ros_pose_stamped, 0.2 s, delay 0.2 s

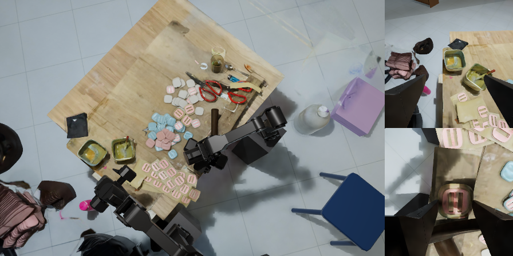R 146 -16 81, 6 11 -99, 97 24 9, 47. L 353 314 273, 77 1 -64, 0 -100 -2, 86. Camera 62 141 1491, 14 -15 -98, -75 -66 -1
right_pose: {position: {x: 0.1456, y: -0.0162, z: 0.0810}, orientation: {x: -0.614, y: -0.787, z: -0.064, w: 0.010}}
right_gripper: {position: 0.0474}
left_pose: {position: {x: 0.3529, y: 0.3137, z: 0.2735}, orientation: {x: -0.905, y: 0.005, z: -0.426, w: 0.008}}
left_gripper: {position: 0.0858}

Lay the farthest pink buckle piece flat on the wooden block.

right_pose: {position: {x: 0.1445, y: -0.0165, z: 0.0722}, orientation: {x: -0.608, y: -0.791, z: -0.063, w: 0.010}}
right_gripper: {position: 0.0450}
left_pose: {position: {x: 0.3529, y: 0.3137, z: 0.2736}, orientation: {x: -0.904, y: 0.005, z: -0.426, w: 0.008}}
left_gripper: {position: 0.0860}
